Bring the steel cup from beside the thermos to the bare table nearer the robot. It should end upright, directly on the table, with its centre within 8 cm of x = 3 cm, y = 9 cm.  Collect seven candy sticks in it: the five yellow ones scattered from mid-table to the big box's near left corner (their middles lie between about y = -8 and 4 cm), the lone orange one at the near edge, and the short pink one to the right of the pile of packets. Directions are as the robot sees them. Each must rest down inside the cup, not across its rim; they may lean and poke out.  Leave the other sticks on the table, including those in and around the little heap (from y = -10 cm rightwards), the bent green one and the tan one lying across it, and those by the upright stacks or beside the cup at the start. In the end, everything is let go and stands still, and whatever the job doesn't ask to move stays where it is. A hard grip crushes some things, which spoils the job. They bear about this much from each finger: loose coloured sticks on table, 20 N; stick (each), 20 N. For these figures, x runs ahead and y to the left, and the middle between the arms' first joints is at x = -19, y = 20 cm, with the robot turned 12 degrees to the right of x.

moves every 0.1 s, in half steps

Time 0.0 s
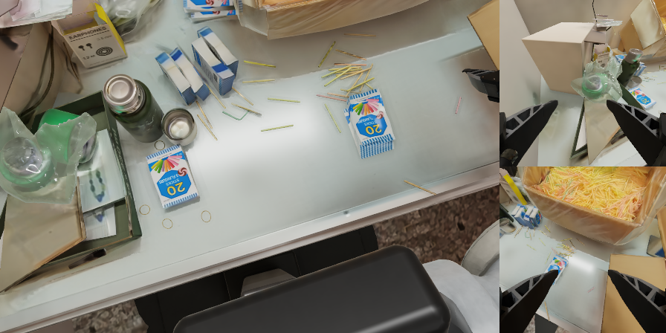C579 R585668318464581546576497565083e603642217 L390670253504559580600500494083e454646160

R493486494500484500460
R485474486498468501460
R475464470498462499460
R462460458498462499475e542444491
R455458452498462499487e542438489
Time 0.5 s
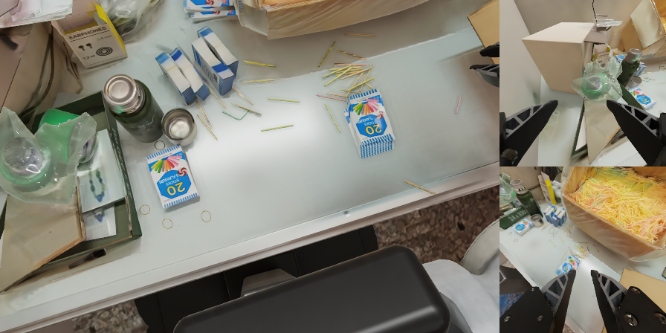C579 R579660313452580535557499582027e610635218 L390670253504559580600500494083e454646160

R458462449497462497500
R462468456498466499500
R470472467500468500500e528454504
R486486482498482499500e520464501
R499498496
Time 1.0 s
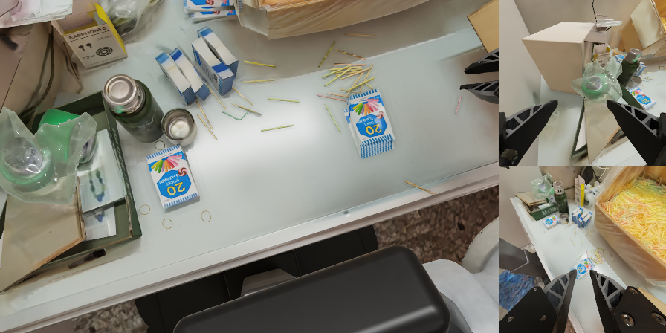C579 R570652303445581518532500595024e617625219 L390670253504559580600500494083e454646160

hold
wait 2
R499502502e499502498
R497506503499500502500e496508499
R492512506500500506500e493514502
R487518509499500510500e490522506
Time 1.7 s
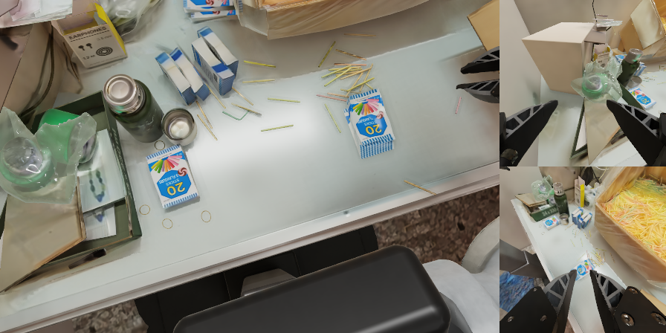C579 R569654304443580518532501595024e617626220 L390670253504559580600500494083e454646160

R480524511497500512500e487528509
R473530515496500513500e484534514
R464534517496498515500e481540517
R453538518495496517500e477544523
R443540519497494520500e474546526
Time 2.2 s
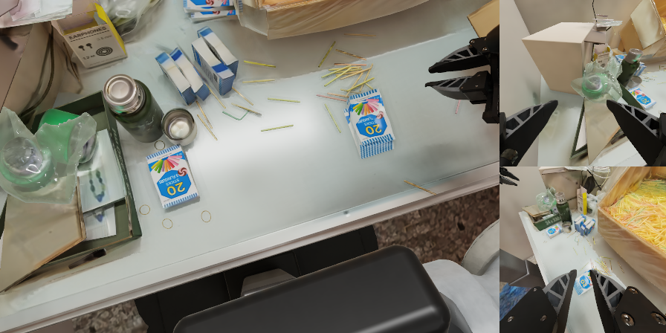C579 R560663308432572514529509595024e612635225 L390670253504559580600500494083e454646160

R433544519497492520500e469548531
R420546517495490519500e467548538
R408544516495486519500e462548546
R396542515495484519500e459546551
R387538512495480517500e455544556
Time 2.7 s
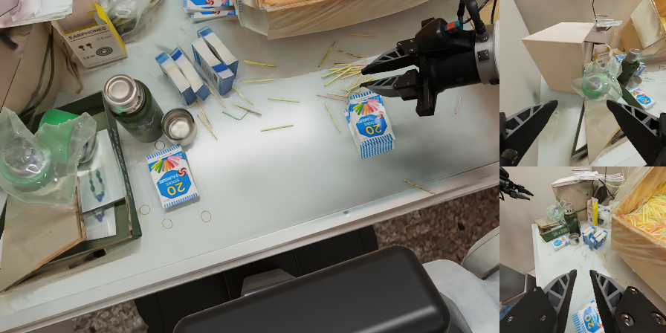C579 R541673312421562504518517597024e604646233 L390670253504559580600500494083e454646160

R378534506496476513500e453540564
R369530499499472512500e450536567
R365526494501470511500e448530569
R364524487502468507500e445524572
R367522480503466503500e444516576
